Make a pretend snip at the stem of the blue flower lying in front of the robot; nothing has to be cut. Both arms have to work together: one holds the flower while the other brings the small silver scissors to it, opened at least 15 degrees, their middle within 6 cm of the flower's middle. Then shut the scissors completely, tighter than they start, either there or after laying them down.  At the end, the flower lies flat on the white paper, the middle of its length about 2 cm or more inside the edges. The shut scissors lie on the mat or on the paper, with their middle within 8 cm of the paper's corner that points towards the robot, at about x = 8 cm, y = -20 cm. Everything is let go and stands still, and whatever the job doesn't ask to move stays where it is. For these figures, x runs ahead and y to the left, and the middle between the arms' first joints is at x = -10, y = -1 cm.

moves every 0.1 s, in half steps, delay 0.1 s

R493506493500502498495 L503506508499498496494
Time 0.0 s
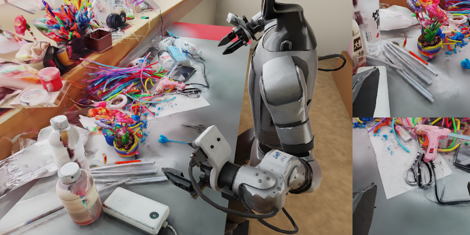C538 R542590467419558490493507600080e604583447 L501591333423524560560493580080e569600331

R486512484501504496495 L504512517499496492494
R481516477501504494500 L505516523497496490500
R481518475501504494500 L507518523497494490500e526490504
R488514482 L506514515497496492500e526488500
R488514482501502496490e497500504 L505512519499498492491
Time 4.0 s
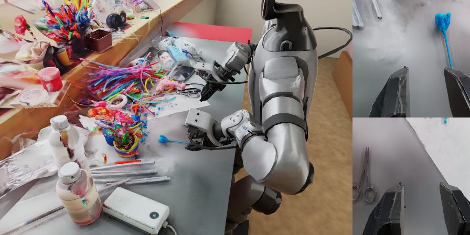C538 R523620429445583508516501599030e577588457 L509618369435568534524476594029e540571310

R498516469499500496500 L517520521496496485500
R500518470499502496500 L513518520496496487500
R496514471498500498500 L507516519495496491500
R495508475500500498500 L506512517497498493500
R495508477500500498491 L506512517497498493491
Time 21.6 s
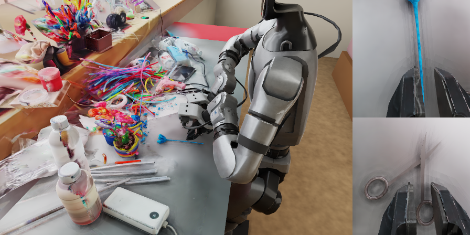C538 R518637411452587488474499596015e553582457 L510630388448584517512487598012e534599334

L492512497496490501500
L490512497496488501500
L492508497496490501500
L491508495495494503500e534518515
L487508494495496503500
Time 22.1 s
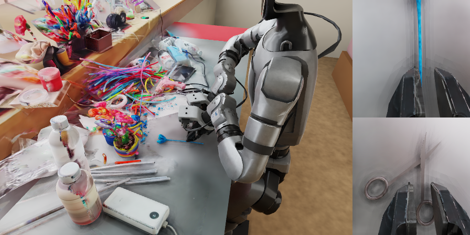C538 R518637411452587488474499596015e553582457 L510633389448584514505487599012e538602336

L489508494
L493510495
L494510497
L496510497
L499510496
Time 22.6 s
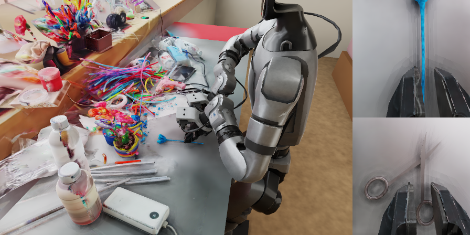C538 R518637411452587488474499596015e553582457 L508634388447584512504488599012e540603337

L499510496
L501510496e518506503
L501510496e520506505
L499510496
L499510496
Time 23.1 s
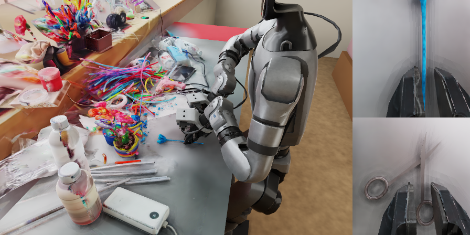C538 R518637411452587488474499596015e553582457 L508635389447584513504487599012e542604338

L500500500500500500500
L500500500
hold
hold
hold
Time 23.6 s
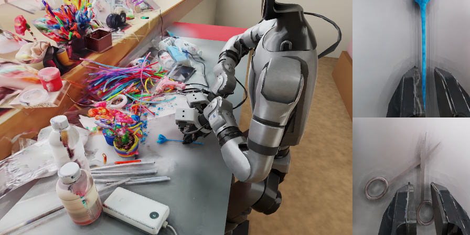C538 R518637411452587488474499596015e553582457 L507635389446583513504487599012e542604338

L502502500500500500487
L502504500500500500487
L500504500
L500506498
L500506498
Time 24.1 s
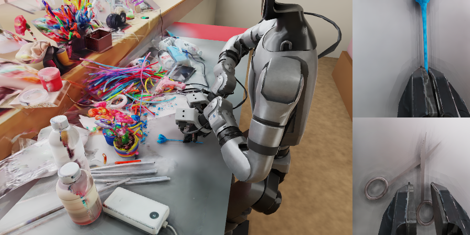C538 R518637411452587488474499596015e553582457 L507635389446583513504487599002e542604338

L500504498
L501504496
L501504496
L501504496
L503504496
L502504498
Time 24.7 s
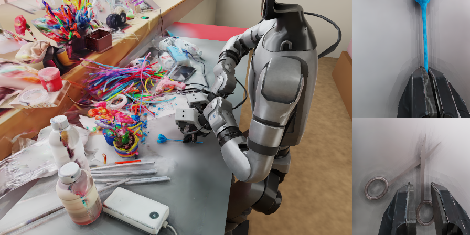C538 R518637411452587488474499596015e553582457 L507636389446583514504486599002e542604338

L502504498
L503504496
L503504496
L502484498
L500468500
L497462506503508507499
L493464509508516513499
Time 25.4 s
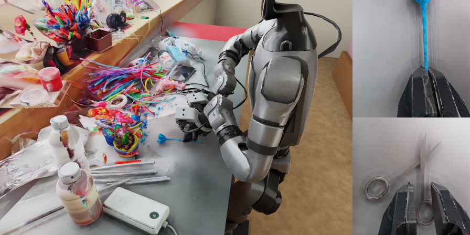C538 R518637411452587488474499596015e553582457 L507633388446583512504488599002e542604338

L491470509509526522499
L490474511510530526499
L488478512512534528499e511486463
L488478514514534528499e511484463
L484476512512532530499
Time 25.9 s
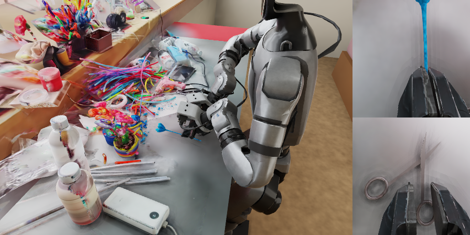C538 R518637411452587488474499596015e553582457 L505629390439573529526484595002e541601331

L482472512512532532499
L484474514514532530499
L486474512514532530499
L486476512514532528499
L484476510514532530499
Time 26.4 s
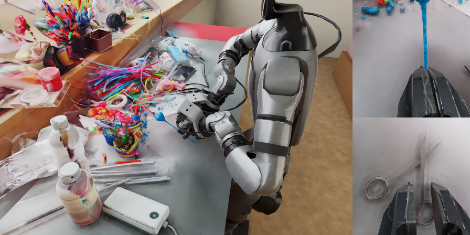C538 R518637411452587487474499596015e553582457 L502626391435557550552485584002e542595323

L484476510514532530499
L484474510514532530499
L484474510512532530499
L485476508512532530499
L485476508512532530499
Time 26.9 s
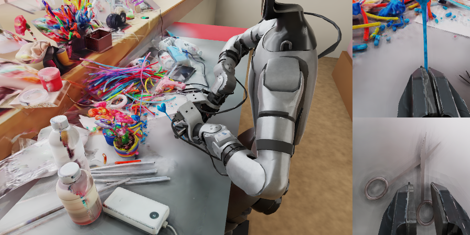C538 R518637411452587487474499596015e553582457 L499623393440539570573491567002e542591319

L485474508514532532499
L487478504509520523499e502502500
L490484501506508513499
L490486501503502507499
L490488499
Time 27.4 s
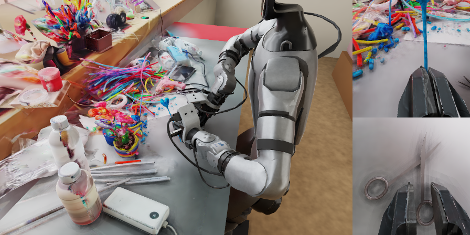C538 R518637411452587487474499596015e553582457 L498621394448526581584498554002e542590318

L492488499
L492488499
L494490501
L496494501
L498496502
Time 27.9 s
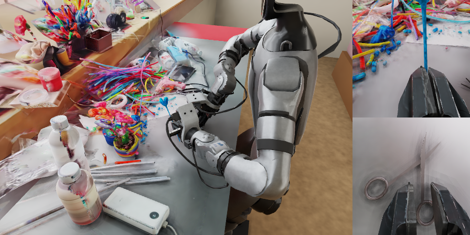C538 R518637411452587487474499596015e553582457 L497620394448526581584499554002e541590318

hold
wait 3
Le476484497
Le450468497
L504506499e435458501
L509514495499498492499
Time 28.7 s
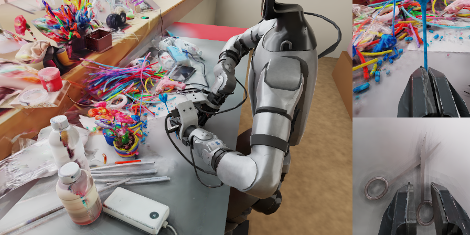C538 R518637411452587487474499596015e553582457 L496618395448523582585502553002e537587318

L507512493499498494499
L495504491
L487496492
L491496495
L495498495
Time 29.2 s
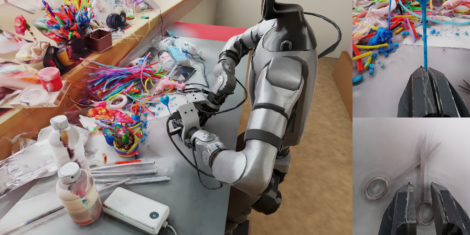C538 R518637411452587487474499596015e553582457 L498619395449525582585499553002e533585318

hold
hold
hold
hold
R500502502500500500486
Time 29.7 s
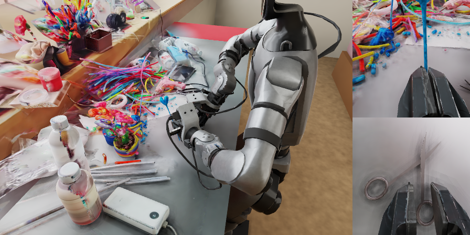C538 R518637411452587487474499596015e553582457 L497619394448525582585499553002e532584318

R500502502500500500486
hold
R499502504
R499502504
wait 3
R500482502
R498460500
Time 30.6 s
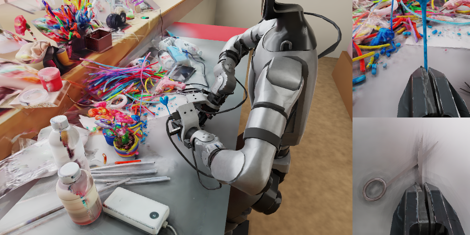C538 R518637411452587487473499596003e553581457 L497619394448525582585499553002e532584318

R491446491498484502499
R485442480493468505499
R483446479493458505499
R483448475491456505499
R481448477491456505499e487464508
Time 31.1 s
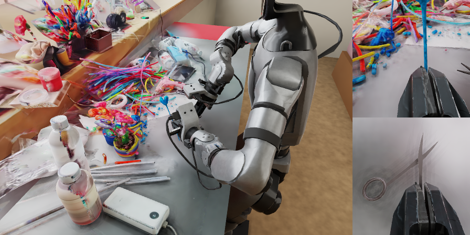C538 R514627410452585479457498590003e550574460 L497619394448525582585499553002e532584318

R479450477493456505499e489468505
R472452482495466505499
R465456489499478508499
R467464491497490504499
R469468491
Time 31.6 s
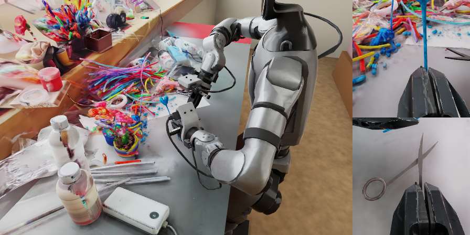C538 R509618407457583464435500576003e546567460 L497619394448525582585499553002e532584318

R479476493
R489484494
R493488495
R493488495
R493488495
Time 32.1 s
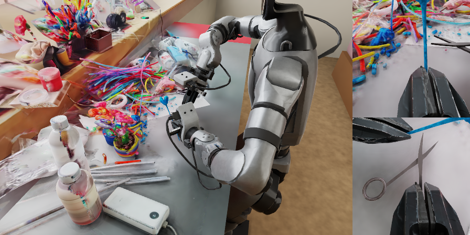C538 R507616406458583464434499575003e544565460 L497619394448525582585499553002e532584318

R493488495
R495492495
R498496498
hold
hold
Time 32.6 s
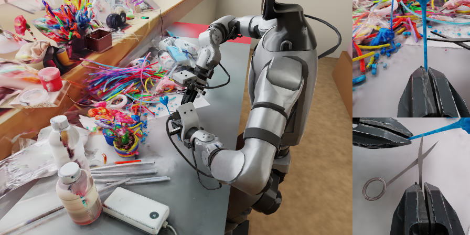C538 R506615406457583463434500576003e544565460 L497619394448525582585499553002e532584318

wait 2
R512500502
R523500505
R525502506
R523502511500502500499 L501500504498498498499
R522504517500504500499 L501502506499498496499
R521504523500506500499 L503502508499498494499
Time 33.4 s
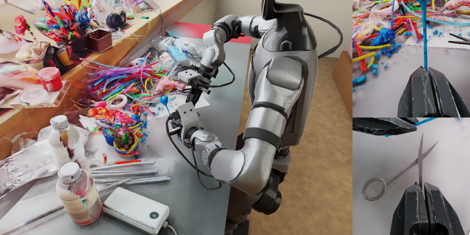C538 R510615408457583463435500576003e548565462 L497619394448525582584499554002e532584318

R521504521500506500499 L505504511499498492499
R516502516 L505502511499498494499
R511504520500506502499 L506502513497496490499
R509504523502508502499 L506502517498496486499
R510506530502510502499 L509504522496496483499
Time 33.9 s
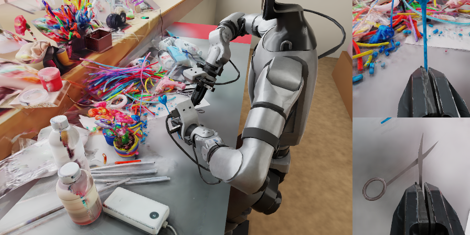C538 R514616413456583466440501580003e554563465 L497619396447529580583496556002e531585319

R510504530502508502499 L509506523496494483499
R510504532502510502499 L509506522496494483499
R506502517 L508504515498496488499
R508504517500506500499 L506504515498496488499
R509506523500506500499 L507502519498496488499
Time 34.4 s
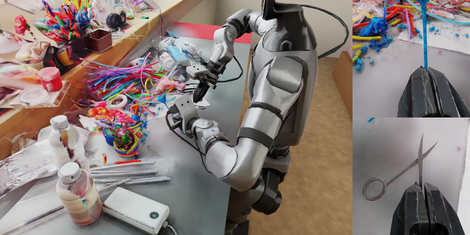C538 R516616419454583469446501584003e560561467 L498620400447536577579489560002e529586322

R512508532500508500499e535498507 L509500522496496485499
R512506530500508500499e534498505 L507502521496496483499
R510502530502508502499 L507502521496494483499
R505500521504504503499 L506500515498496488499
R505502519502506502499 L506500515497496490499
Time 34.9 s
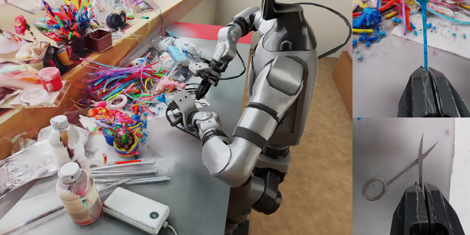C538 R519617425452584473452501588003e566560468 L499621404448544573575482564002e526588325

R509506523502508500499 L506500517498496488499
R514508532502510500499 L505500523498496486499
R514506530500508500499 L505500521498494486499
R512506530500508500499 L505500521498494486499
R507504519 L504500513497496490499
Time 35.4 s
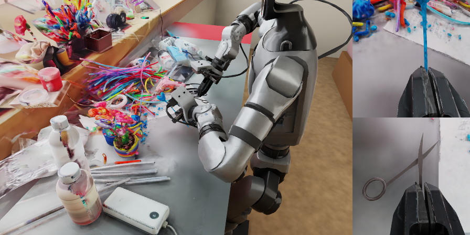C538 R521618431451584476458501591003e571556468 L500621408450550571570476567002e524590329

R509506522502506500499 L504500515497496490499
R512510528502508498499 L504502517498496488499
R515512535502512498499 L505500521498496486499
R516512533502512498499 L505502519496494485499
R517512535502510498499 L507502521496494485499
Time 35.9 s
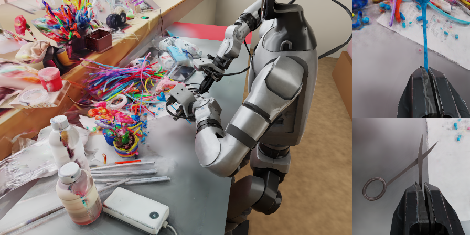C538 R523619436449584479464501593003e575553468 L501621411452556568565470570002e523592334

R513510522502506498499 L504502515497496490499
R515512522502506498499 L502502512497496490499
R521516523500508498499 L504500517498496488499
R526520532503512496499 L507500521498496486499
R524518532503512496499 L507502521498494486499
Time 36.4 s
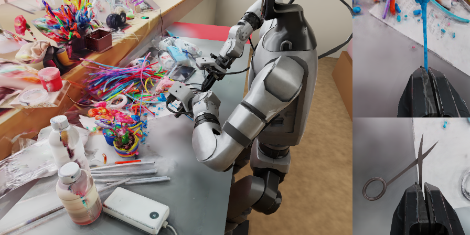C538 R525620441448584483471501596003e577550467 L502622414455562564559466574002e521593338

R522518531503510496499 L507502519498494486499
R519514523503506496499 L504498515497496492499
R521516521503506496499 L507500519499500494499
R525520522503508496499 L510502526501500494499
R529524526503510494499 L516506533503500492499
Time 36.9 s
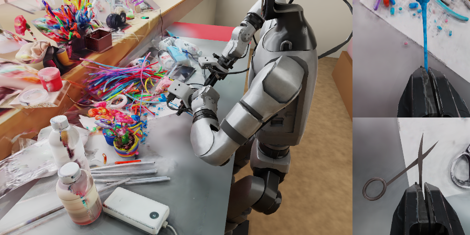C538 R528622446447584487477501597003e579548467 L504623418458567561553463576002e521594343

R529522526503510494499 L516508533503500492499
R531522527503510494499 L516506533503500492499
R527520522501508494499 L510504526
R526520518501506496499 L513504524503502496499
R528520518503506494499 L516506527503502494499
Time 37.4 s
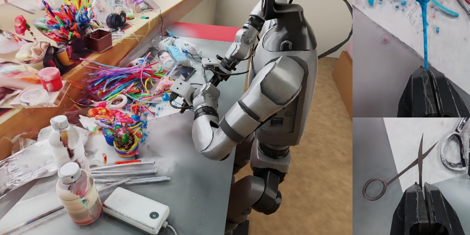C538 R531625450447584491484501599003e580548467 L507625424462569562550459576002e522597349

R530522518503508494499 L520506531503502494499
R530522518503508494499 L522508531503502492499
R532522517503508494499 L520508531503502494499e516514527
R532522515501506494499 L520508531503502494499e518514527
R530522514501506494499 L518508531503500494499
